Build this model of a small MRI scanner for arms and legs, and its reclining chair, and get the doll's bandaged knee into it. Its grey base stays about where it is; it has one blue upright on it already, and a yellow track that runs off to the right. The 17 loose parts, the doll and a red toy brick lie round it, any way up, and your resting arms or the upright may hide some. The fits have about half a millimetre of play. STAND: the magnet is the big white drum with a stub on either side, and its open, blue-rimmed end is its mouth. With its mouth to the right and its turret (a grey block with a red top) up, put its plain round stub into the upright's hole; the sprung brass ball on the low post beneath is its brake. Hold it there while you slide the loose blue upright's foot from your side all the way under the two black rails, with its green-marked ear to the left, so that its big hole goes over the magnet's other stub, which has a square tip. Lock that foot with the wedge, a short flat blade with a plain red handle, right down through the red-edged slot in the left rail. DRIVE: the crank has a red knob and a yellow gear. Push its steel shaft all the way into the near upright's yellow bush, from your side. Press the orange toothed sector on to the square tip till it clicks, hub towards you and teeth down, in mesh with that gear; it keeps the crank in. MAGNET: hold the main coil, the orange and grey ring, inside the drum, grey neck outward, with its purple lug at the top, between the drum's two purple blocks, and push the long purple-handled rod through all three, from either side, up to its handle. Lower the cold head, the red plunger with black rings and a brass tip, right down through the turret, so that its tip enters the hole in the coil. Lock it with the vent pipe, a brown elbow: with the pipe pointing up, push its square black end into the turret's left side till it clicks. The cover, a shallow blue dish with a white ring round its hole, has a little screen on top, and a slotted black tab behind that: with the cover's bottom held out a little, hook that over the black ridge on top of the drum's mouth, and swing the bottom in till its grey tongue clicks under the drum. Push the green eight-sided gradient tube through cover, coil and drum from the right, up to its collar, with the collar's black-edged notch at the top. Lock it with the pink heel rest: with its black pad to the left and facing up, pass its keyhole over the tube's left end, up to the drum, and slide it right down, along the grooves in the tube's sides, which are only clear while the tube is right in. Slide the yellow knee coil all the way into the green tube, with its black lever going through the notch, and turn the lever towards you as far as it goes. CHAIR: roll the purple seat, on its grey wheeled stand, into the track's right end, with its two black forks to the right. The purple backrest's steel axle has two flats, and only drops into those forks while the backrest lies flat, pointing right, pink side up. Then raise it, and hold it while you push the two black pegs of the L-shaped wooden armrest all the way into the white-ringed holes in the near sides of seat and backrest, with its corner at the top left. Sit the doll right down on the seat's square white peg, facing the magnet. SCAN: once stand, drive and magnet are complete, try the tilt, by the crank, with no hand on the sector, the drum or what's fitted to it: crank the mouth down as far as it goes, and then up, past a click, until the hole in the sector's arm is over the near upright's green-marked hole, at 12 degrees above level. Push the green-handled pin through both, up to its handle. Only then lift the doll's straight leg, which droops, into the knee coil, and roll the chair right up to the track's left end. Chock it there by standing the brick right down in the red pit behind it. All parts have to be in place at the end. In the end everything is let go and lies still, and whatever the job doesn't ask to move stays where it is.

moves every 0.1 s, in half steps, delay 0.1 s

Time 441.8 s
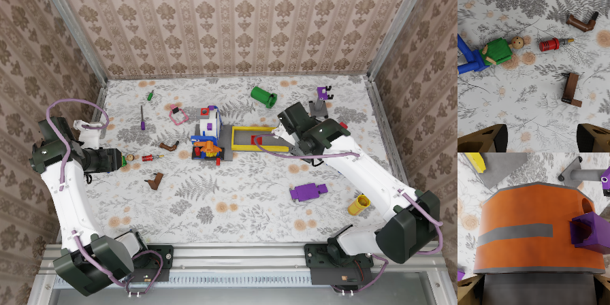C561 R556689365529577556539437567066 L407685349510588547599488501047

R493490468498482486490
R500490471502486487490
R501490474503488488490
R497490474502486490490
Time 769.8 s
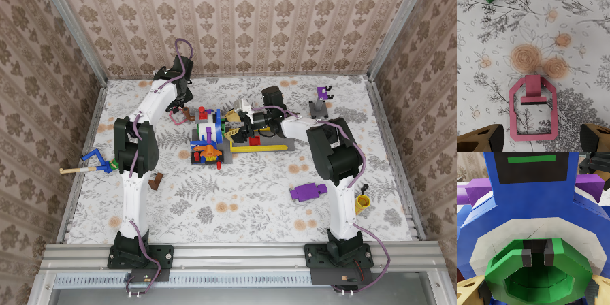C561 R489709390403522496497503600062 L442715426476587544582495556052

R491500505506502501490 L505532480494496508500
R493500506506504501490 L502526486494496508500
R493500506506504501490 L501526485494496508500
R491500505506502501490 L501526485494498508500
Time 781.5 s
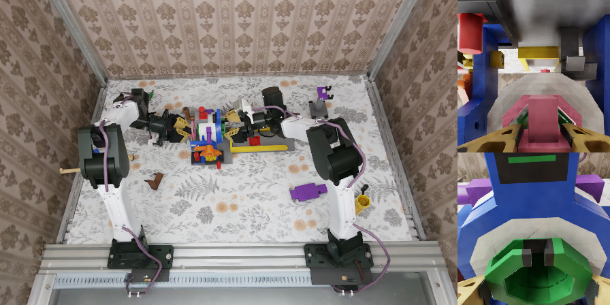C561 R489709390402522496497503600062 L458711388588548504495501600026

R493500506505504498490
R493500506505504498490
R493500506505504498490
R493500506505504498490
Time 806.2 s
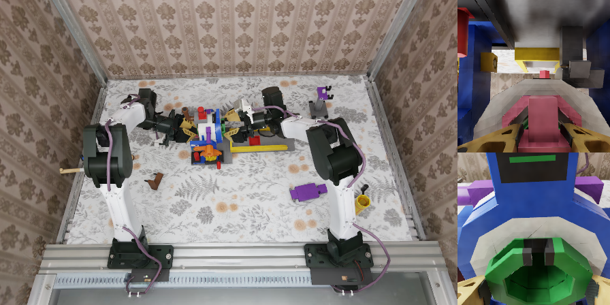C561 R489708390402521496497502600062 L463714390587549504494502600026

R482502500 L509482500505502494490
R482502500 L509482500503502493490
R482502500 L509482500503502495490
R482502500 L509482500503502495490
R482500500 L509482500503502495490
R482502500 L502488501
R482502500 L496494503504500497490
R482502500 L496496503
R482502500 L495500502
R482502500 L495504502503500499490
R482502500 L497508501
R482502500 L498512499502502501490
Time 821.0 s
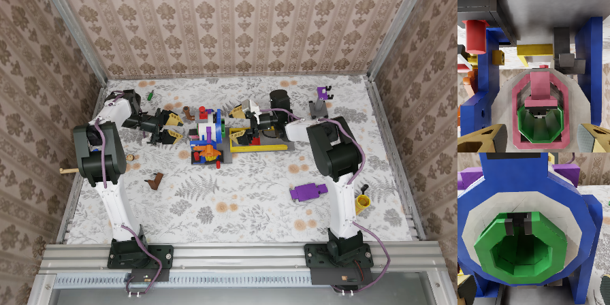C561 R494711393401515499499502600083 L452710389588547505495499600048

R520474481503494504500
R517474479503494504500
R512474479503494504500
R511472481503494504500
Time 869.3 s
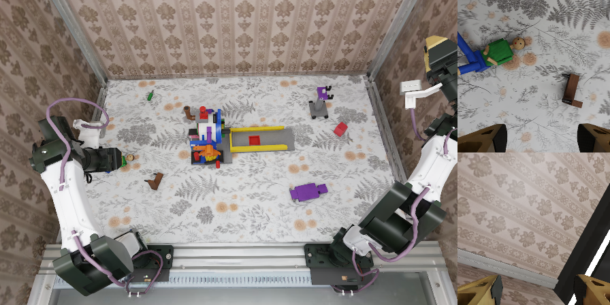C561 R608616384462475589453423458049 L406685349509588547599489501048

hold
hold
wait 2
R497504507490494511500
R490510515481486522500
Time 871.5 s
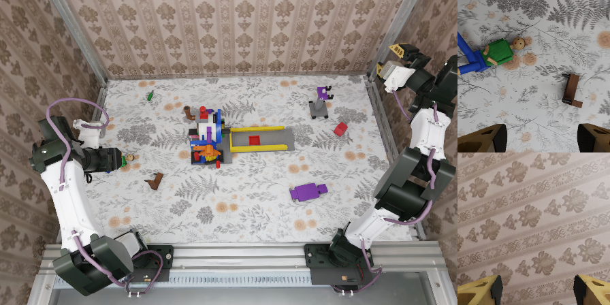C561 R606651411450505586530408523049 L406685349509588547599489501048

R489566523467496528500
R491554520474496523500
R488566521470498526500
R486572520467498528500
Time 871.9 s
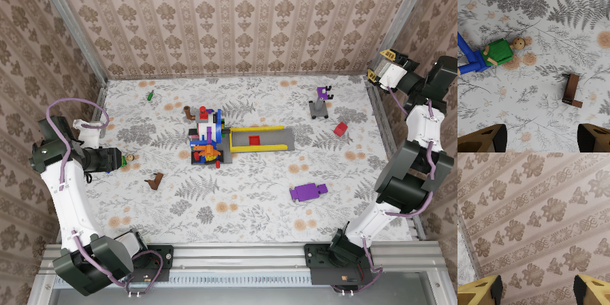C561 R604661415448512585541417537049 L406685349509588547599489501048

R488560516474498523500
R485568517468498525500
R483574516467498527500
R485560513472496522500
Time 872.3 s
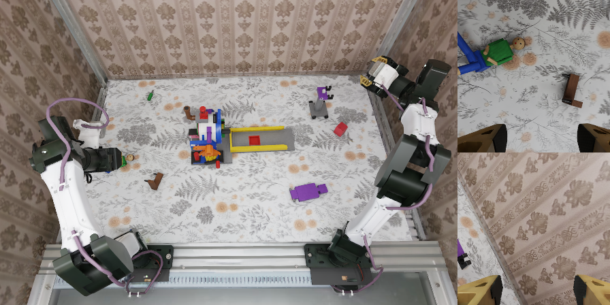C561 R603672419448520583552431550049 L406685349509588547599489501048

R481570513469496523500
R480574510466498524500
R480562508472498522500
R477570507469498523500
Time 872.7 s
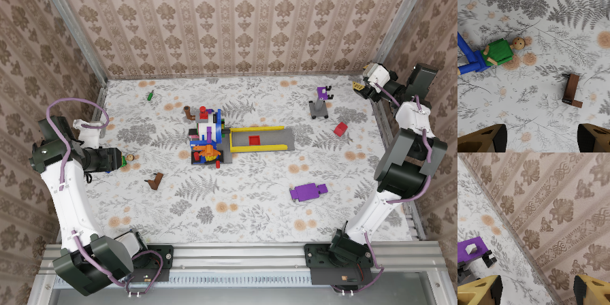C561 R601682421446527580558443559049 L406685349509588547599489501048

R475574506466498524500
R479564503470498521500
R473572501467498522500
R472576498465500523500
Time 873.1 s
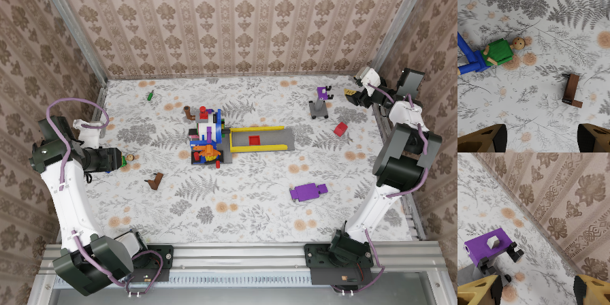C561 R598694423444535575563460566049 L406685349509588547599489501048

R475564497470500521500
R474564494470500521500
R477556493474498518500
R478550494476498517500
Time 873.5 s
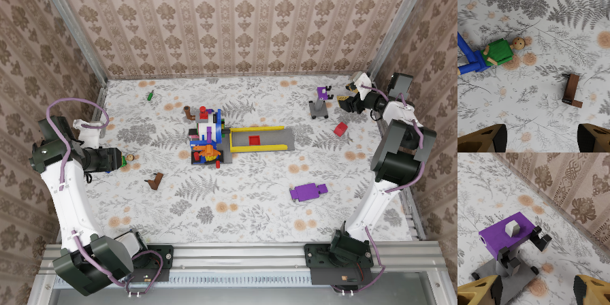C561 R594705423442543570568477570049 L406685349509588547599489501048

R478544494479498517500
R483528494487498514500
R486522493490496511500
R486518493491496509500
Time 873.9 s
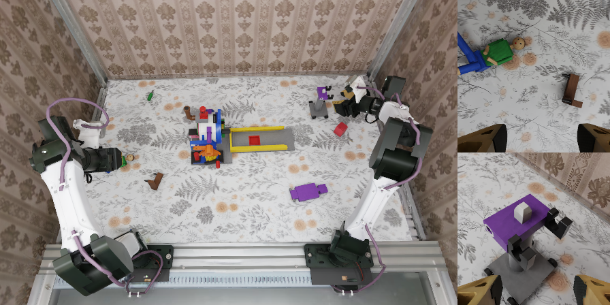C561 R592711422441547566570488571049 L406685349509588547599489501048

R486522493490496511500
R483524494490496511500
R485522495492496512500
R485520495492496512500
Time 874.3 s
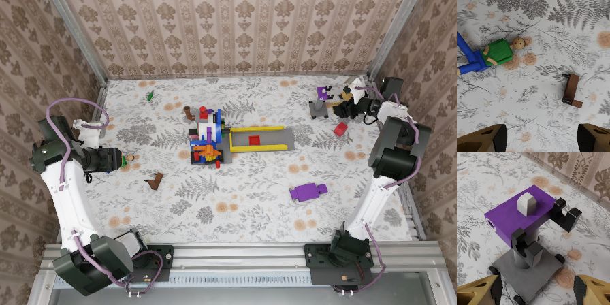C561 R591714422441549564570492571049 L406685349509588547599489501048

R485518495493496510500
R486512496496496509500
R488508497497496507500
R491504496498494508500
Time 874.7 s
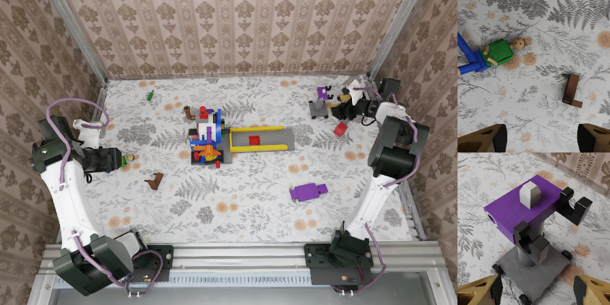C561 R590716421440550563571496571049 L406685349509588547599489501048

R491504496498494508500
R491504496501494507500
R491504496501494507500
R491502496501494507500
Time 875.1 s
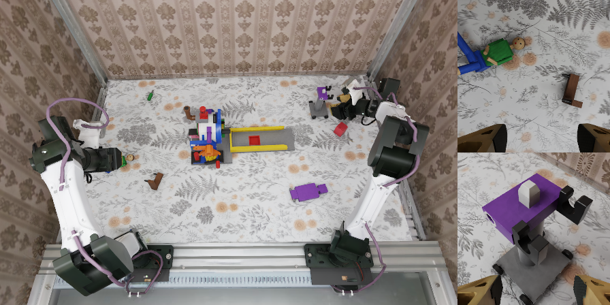C561 R590717422440551562571497571049 L406685349509588547599489501048

R491498496501494507500
R493496497502496505500
R495494497
R498494499
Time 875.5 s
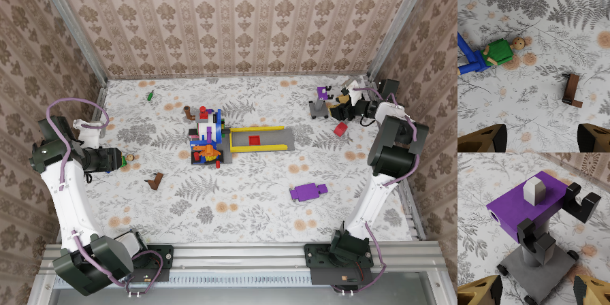C561 R589717421438550561570499572049 L406685349509588547599489501048

R500496500
hold
hold
hold
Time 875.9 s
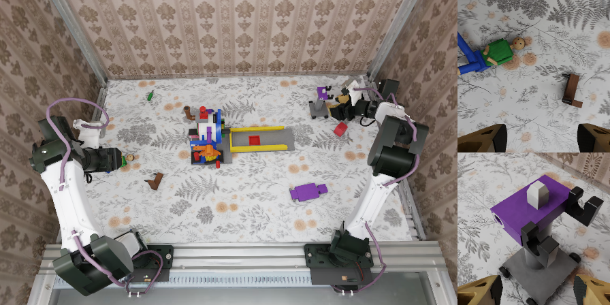C561 R589717421437549561569499572049 L406685349509588547599489501048

R490506511
R477512520
R468520531
R466528535
R479526530
R492518531502506496500
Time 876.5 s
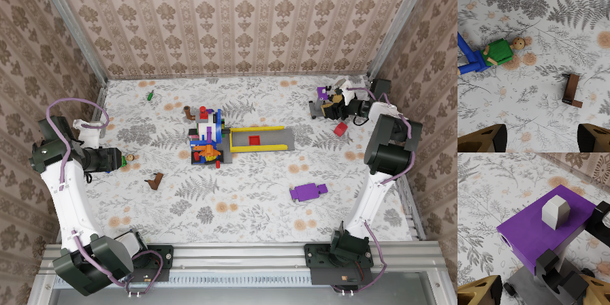C561 R582720424434548558567501574049 L406685349509588547599489501048

R498510532503508495500
R498510532503508495500
R494512531503506495500
R499510526503506495500
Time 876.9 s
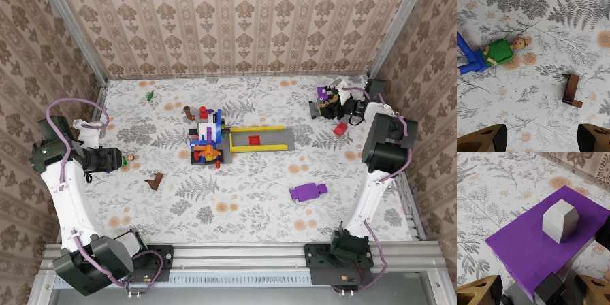C561 R581721426434547559567501574049 L406685349509588547599489501048

R501510525503506495500
R501510525503508493500
R501510527503508493500
R499510526501506494500
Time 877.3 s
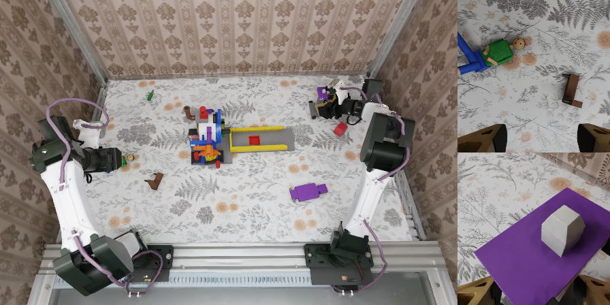C561 R580723427434547559567501574049 L406685349509588547599489501048

R500510522501506494500
R505508518501506494500
R507506514501506494500
R507506514501506494500
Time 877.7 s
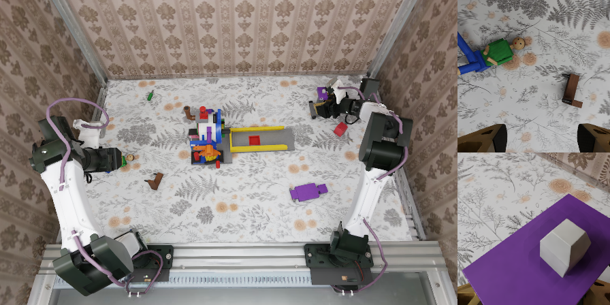C561 R579723428434547559567500574049 L406685349509588547599489501048

R508506515501506494500
R507506514501506494500
R506504512500506496500
R503504508
R504500506
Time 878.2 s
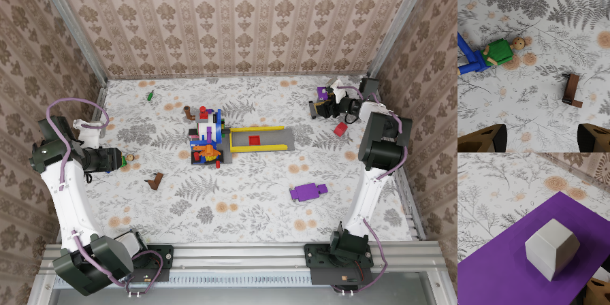C561 R579724429437549560569499573049 L406685349509588547599489501048

R503500504
hold
hold
hold
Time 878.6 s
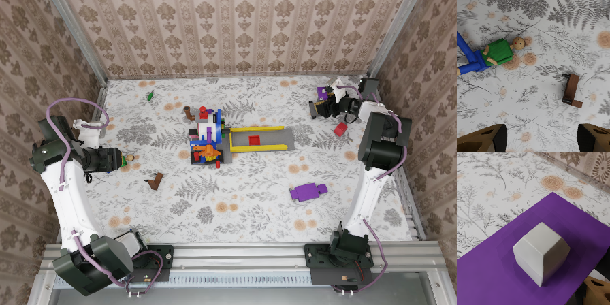C561 R580724430438549561569499572049 L406685349509588547599489501048

R500500500502500501460
R500500500502500501460
R499500497500500500471
R499500497500500500476
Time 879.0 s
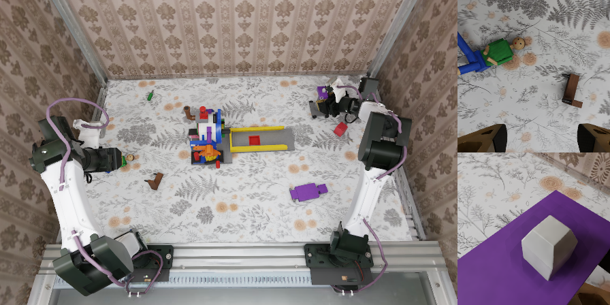C561 R580724430438549561569498572024 L406685349509588547599489501048

R499500497500498500476
R499500497500498500476
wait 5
R499476497 L523486502507504499500
R499452497 L547470504512508497500
R488448488 L570458507519512493500
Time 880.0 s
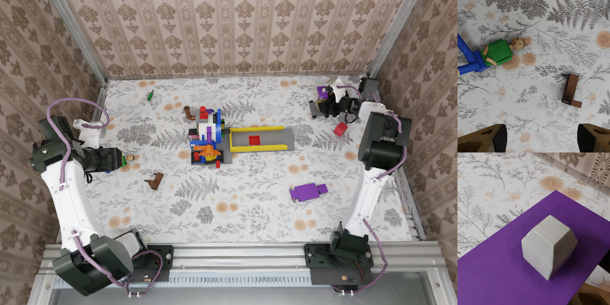C561 R580724430438549561569499572024 L408684349510588547599489500048

R477444478 L582450505523512493500
R471440473 L581448507527510491500
R459440461507500499490 L582452510529508490500
R454438458509500500490 L580458514529506490500
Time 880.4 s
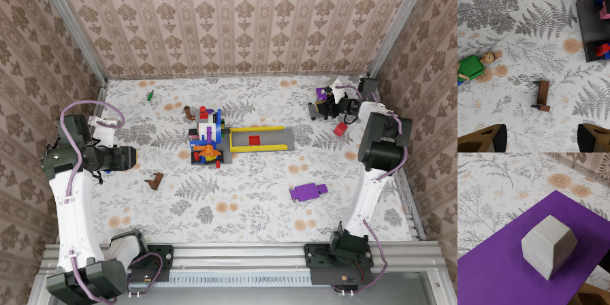C561 R577724427437551559569501573024 L421679349517583553598487489048

R454436458512502499490 L583466517529504490500
R470436479514502498490 L550480517521498492500
R475436482517504497490 L545486521523494493500
R478436481519504498490 L552488525526496492500
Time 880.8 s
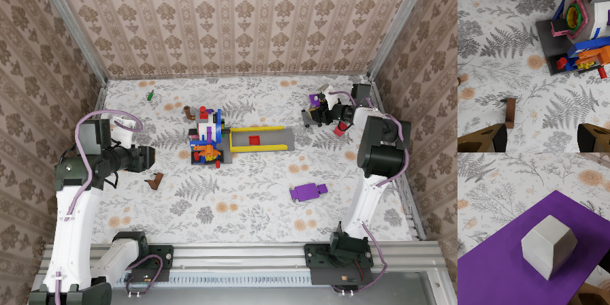C561 R570723419436552557568504573024 L435675350526575561596483480048

R473436472517504497490 L571486523530500492500
R470434475519502498490 L574484526534500489500
R471432477521502499490 L571484532536496489500
R474436476521502499490 L572486534536496489500
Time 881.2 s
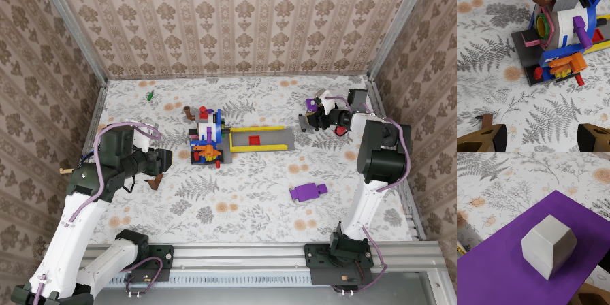C561 R566722413436552557568504573024 L448677349534570563593482469048

R485440489519502498490 L544480532531492490500
R486442491519502498490 L545478535533490487500
R487444490519504498490 L554480535535492486500
R482448478518504500490 L575488529538498485500
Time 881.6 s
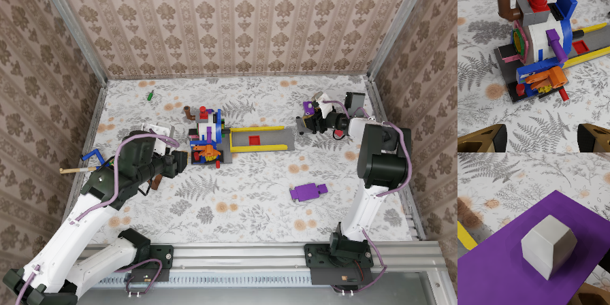C561 R563721409436552557568503573024 L458679351538562568592484464048

R484446488518502500490 L553480528531496486500
R485444490518502500490 L553478534532494484500
R486444491521502499490 L562484534533496482500
R485446484518502500490 L573496528532500484500
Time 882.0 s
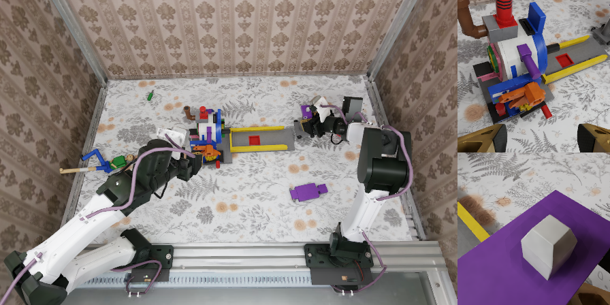C561 R561721406436551557568503573024 L469680352544553573589485457048

R484448483518502500490 L578498526533500482500
R484448483518502500490 L578494531535500481500
R488450488518504500490 L565486526534498481500
R488450488518504500490 L565484526534500479500
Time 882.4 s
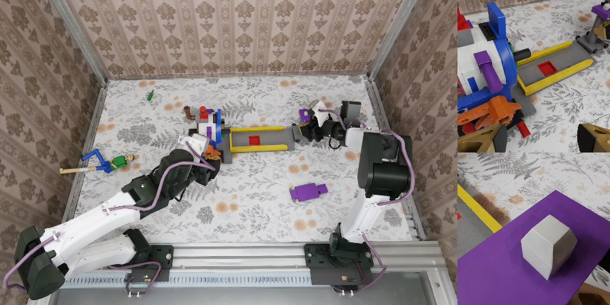C561 R559721401436551557568503574024 L481687353549546574586487451048

R488450488519504498490 L570486525536500480500
R490450493519502498490 L557486520530500483500
R490450493518502500490 L558492519530502483500
R489454490518502500490 L559490519534502481500
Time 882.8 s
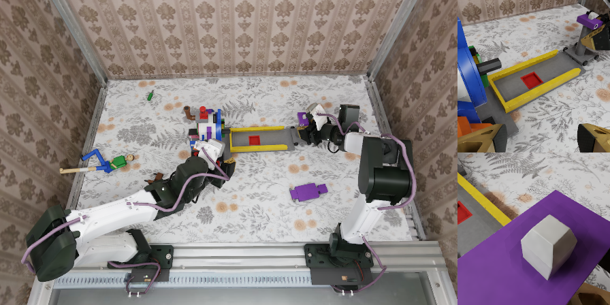C561 R557721398436551558568502574024 L492691355555536576583488446048

R493456492518504500490 L546488515528500482500
R490456493518502500490 L549498512527502484500
R492458494518504500490 L554494512532502480500
R490468498518504500490 L566512511534504481500
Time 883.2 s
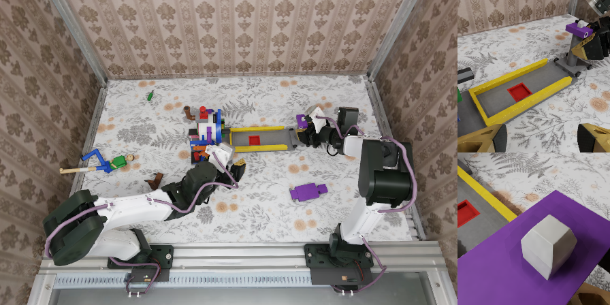C561 R556721395436550558568502574024 L502696356559527576580490441048

R488476501515504501490 L565524509531504481500
R491476505513504500490 L542496509527502480500
R493480506513504500490 L538480509528500478500
R495484506512504499490 L534474507526500477500
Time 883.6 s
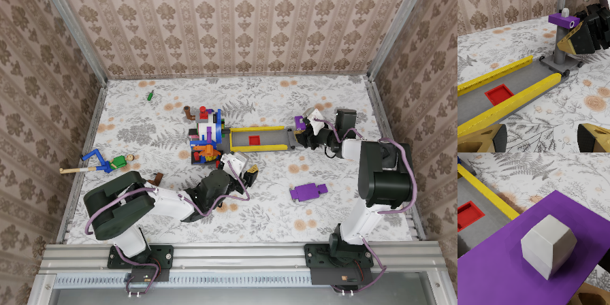C561 R554721395435549559567500574024 L510706357562523575578494437048

R495488506512504499490 L537490506525502481500
R497490507509504500490 L532490506521500483500
R497488505509504500490 L530474507520500481500
R499488506509504500490 L531464506520500481500
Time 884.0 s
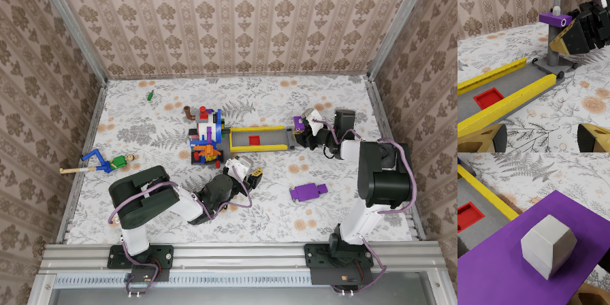C561 R553721395436548560567499574024 L514712357564518575576497435048

R500488504508504502490 L526468506518500482500
R500488504506504501490 L522476504516500485500
R500488504506502501490 L519482502513500486500
R500488504506502501490 L520482500513500486500
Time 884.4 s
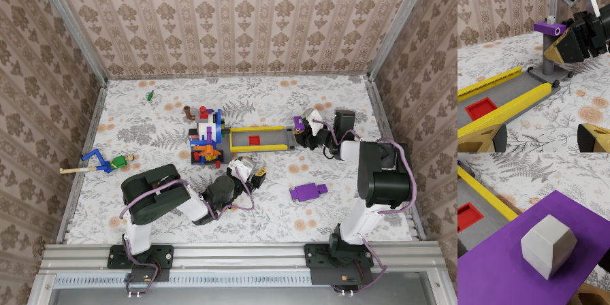C561 R553721395436548560568499573024 L517712358566512575575497434048

R498488504506502501490 L521482501512500488500
R499490502 L517480501512500488500
R499490502 L513476502510500489500
R501490503 L509476500510500489500
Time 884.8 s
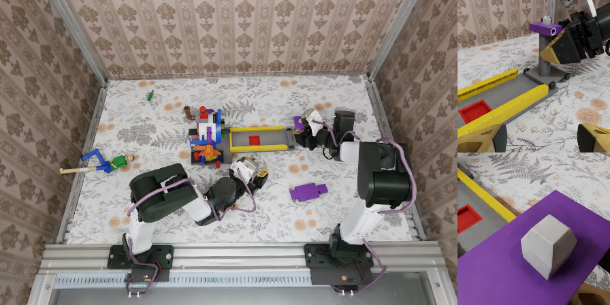C561 R553721395436546562569498573024 L518713358566510574575497434048

R501492503 L508476502509498491500
R502492501 L508478502509498491500
R500492500 L506480501508498493500
R500492500 L504484500505498494500
